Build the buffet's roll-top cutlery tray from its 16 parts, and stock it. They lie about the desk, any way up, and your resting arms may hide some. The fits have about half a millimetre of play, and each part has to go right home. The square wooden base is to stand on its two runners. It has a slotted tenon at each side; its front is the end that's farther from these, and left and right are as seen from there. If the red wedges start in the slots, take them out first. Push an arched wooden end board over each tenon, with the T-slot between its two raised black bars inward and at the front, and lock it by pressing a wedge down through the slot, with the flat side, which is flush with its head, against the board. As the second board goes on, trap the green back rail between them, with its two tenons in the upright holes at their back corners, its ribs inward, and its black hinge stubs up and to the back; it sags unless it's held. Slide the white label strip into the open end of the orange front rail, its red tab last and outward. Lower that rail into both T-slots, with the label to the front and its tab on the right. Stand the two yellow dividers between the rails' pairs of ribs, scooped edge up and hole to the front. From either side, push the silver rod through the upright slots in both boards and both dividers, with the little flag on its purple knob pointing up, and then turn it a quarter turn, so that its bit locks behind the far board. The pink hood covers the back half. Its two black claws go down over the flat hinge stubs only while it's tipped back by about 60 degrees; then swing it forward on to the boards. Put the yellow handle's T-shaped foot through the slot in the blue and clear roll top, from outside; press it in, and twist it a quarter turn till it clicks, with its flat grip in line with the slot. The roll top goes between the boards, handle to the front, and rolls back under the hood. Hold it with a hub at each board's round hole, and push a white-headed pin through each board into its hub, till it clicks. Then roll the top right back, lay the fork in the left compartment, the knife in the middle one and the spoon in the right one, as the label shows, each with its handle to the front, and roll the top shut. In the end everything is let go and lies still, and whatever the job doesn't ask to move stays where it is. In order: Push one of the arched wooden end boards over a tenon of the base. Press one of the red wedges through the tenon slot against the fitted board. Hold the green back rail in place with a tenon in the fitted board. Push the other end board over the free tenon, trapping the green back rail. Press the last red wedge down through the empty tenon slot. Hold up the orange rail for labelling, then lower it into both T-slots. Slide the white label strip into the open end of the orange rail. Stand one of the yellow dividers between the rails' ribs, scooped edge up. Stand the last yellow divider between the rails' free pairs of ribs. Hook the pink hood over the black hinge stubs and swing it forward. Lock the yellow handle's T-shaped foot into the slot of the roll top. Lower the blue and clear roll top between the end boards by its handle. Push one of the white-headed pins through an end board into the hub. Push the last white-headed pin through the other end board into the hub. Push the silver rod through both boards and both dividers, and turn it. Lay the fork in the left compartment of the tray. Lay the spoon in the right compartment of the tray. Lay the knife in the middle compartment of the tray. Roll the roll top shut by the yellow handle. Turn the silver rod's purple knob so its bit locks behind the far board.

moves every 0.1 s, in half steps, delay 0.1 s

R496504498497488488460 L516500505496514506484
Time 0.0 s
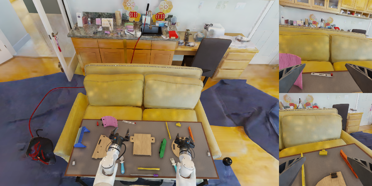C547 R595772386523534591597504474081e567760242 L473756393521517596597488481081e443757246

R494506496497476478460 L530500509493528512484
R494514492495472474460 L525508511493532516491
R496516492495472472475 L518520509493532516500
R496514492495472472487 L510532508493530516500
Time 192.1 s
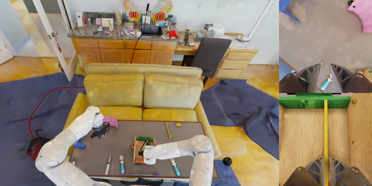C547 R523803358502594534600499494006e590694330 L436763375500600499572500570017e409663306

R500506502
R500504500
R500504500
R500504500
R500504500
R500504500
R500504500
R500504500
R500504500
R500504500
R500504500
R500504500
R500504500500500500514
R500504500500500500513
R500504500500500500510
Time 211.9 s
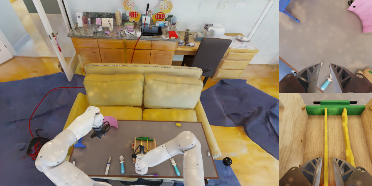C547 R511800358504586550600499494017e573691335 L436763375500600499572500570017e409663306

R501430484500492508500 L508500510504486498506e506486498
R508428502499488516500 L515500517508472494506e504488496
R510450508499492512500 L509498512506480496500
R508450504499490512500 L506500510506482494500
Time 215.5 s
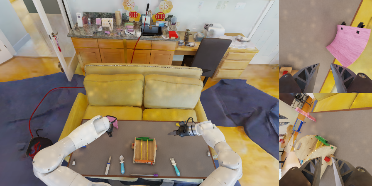C547 R566772387420559513558570542017e618693308 L451763396508590542463464585022e402671303

L508502506502490496500e504496506
L508502510504484496500e506494508
L506502510506482496500
L508504506504484496500
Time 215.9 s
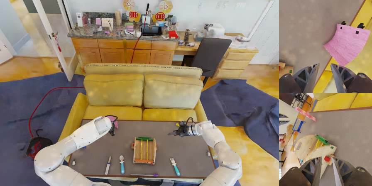C547 R566772387420559512558570542017e618693308 L453763398507589546453462580022e403672304

L506502504502492498500
L504500502
hold
hold
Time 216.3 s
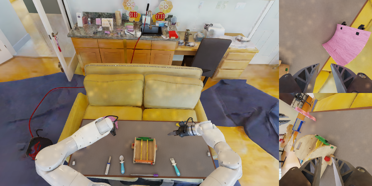C547 R565772386420559512558570542017e618693308 L454763399505588547448462577022e403674305

hold
L508502508504484496500
L515504517508470490500
L521508519510468490500
L519508519512466489500
L521510519510466490500e524494533
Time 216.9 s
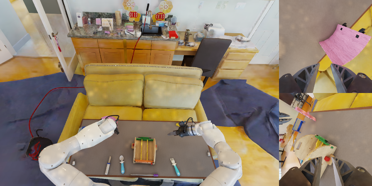C547 R565772386420559512558570542017e618693308 L456764403500585553431461561022e404677308

L519512519510466490500e530490537
L511514520512466491500
L509520516510466492500
L513520515510466490500
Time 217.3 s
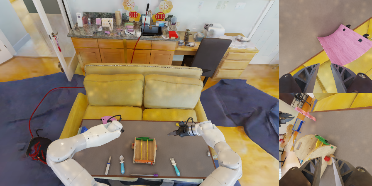C547 R565772386420559512558570542017e618693308 L459767406492581558415463539022e410677315

L511518518510466490500
L509522514510466490500
L509522514512464489500
L507526512510464490500
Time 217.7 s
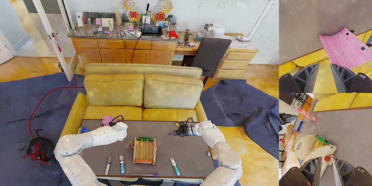C547 R565772386420559512558570542017e618693308 L461771409483577561406468513022e416681322

L506526510510466492500
L502526510512464491500
L504528506510466490500
L502528506510466490500
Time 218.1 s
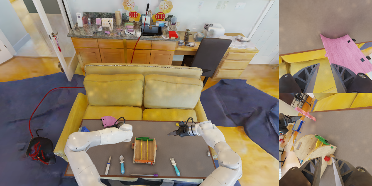C547 R565772386420559512558570542017e618693308 L462776411472574561404475486022e423686329

L500526506512464489500
L500526506512464489500
L500528506510464490500
L500528508510464490500
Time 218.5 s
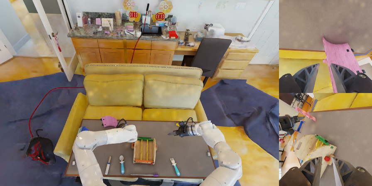C547 R565772386420559512558570542017e618693308 L463782411462572558409484461022e430692334

L500526508512464489500
L498526508512464489500e547516518
L498526508510464490500e549512516
L491520512508476496500
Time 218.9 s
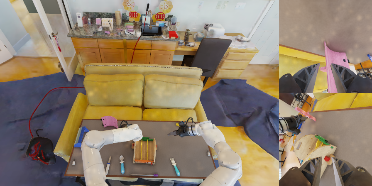C547 R565772386420559512558570542017e618693308 L463788412454572552422495438022e439698337

L488518511504488498500
L490516508502492498500
L492512508504492498500e516496505
L494512508504494498500e518494505
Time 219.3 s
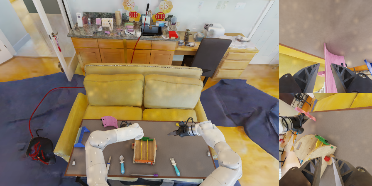C547 R565772386420559512558570542017e618693308 L462792414451572549428499430022e443700338

L490508510502494500500
L488508511502494500500
L494506506
L496502504
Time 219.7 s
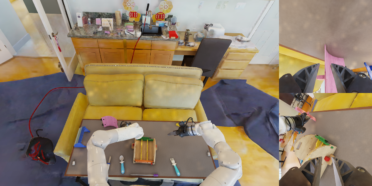C547 R565772386420559512558570542017e618693308 L461794415449571548431500428022e445700339

hold
hold
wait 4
L485518513500496502500
L469536527500494502500
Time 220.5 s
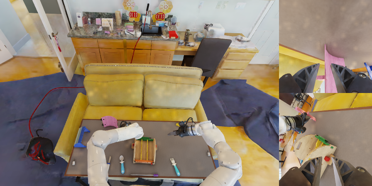C547 R565772386420559512558570542017e618693308 L460794416449571549431500427022e446701339

L467538526
L473530519
L485520513
L488516509
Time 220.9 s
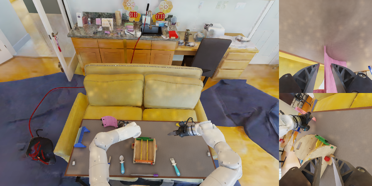C547 R565772386420559512558570542017e618693308 L455801421447570548433500426022e448706339

L494508506
L496506502
L500502502500500500478
L502502500500500500478
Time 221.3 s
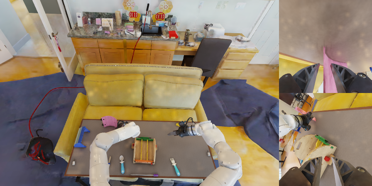C547 R565772386420559512558570542017e618693308 L453803422447570547433500426016e449707338

L502500500500500500491
hold
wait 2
L500482498
L502462498
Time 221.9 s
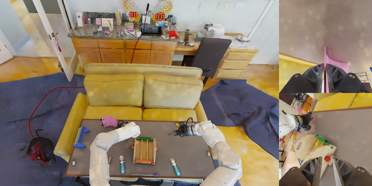C547 R565772386420559512558570542017e618693308 L454803422447570547433500426003e448707338

L500440502
L498432502
L500456502
L500484502
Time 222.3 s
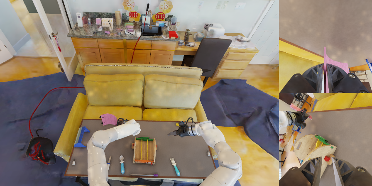C547 R565772386420559512558570542017e618693308 L454792422447570547433500426003e445701339

hold
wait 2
L506468498497498486498
L516436497495496472498
L522410503496494464498
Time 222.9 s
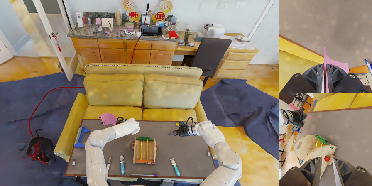C547 R565772386420559512558570542017e618693308 L455788421451575545434502425003e442697338

L528412497494496462498
L528412497494496462498
L528410497496494460498
L540414494496494462498
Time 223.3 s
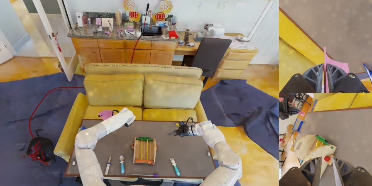C547 R565772386420559512558570542017e618693308 L460771420472587540439516422003e431688334

L550422492496496462498e475468483
L562440489496498464498
L559456487497496468498
L549474488497498476498
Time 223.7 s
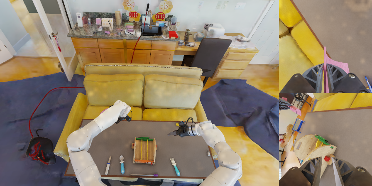C547 R565772386420559512558570542017e618693308 L470758417494593536448528419003e425684330

L551484488497496476498
L563494483495496472498
L555496485495498476498
L553498486495496476498
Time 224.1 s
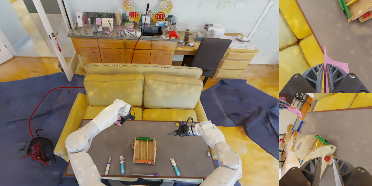C547 R565772386420559512558570542017e618693308 L482755414511594532455534417003e424685330

L563498485495494472498
L555500485497496476498
L555500485497498476498
L563500481495496472498
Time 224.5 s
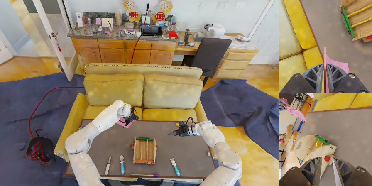C547 R565772386420559512558570542017e618693308 L494754411527592530464538415003e423688329

L553500484495496476498
L553498486497496476498
L563498483495496472498
L555500483495498476498
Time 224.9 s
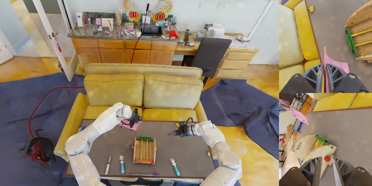C547 R565772386420559512558570542017e618693308 L506754408543586528474541413003e422693329

L553500486497498476498
L563498483495496470498
L553502484495496476498
L555500483495496476498
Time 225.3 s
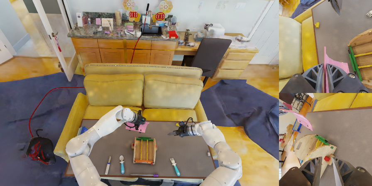C547 R565772386420559512558570542017e618693308 L518754404558577526484542411003e422699328

L559498483495496474498
L555502483495498478498
L538514488497500486498
L522524493500500492498
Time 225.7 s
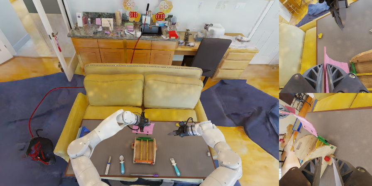C547 R565772386420559512558570542017e618693308 L528754402568568526493541409003e422705327

L512528493500500494498
L512524493
L510520496
L508516498500500498498
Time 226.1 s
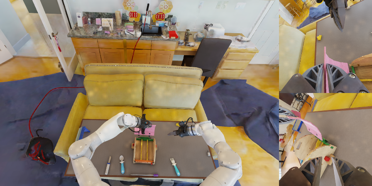C547 R565772386420559512558570542017e618693308 L531759401571566526494542409003e422708327

L506516500e504520496
L504516498498500496498e504520496
L508512498
L504510502
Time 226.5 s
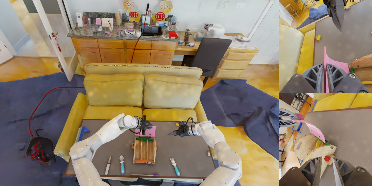C547 R565772386420559512558570542017e618693308 L532762400572565525495541409003e423711326

L504504500
hold
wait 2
L500508500
L500512500
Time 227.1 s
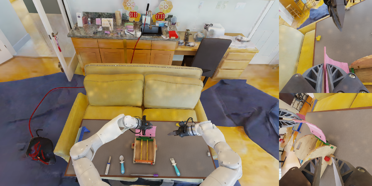C547 R565772386420559512558570542017e618693308 L532763401572564525495541409003e423711326

L500514500500498502498
L500514502
L502514500
L500514500
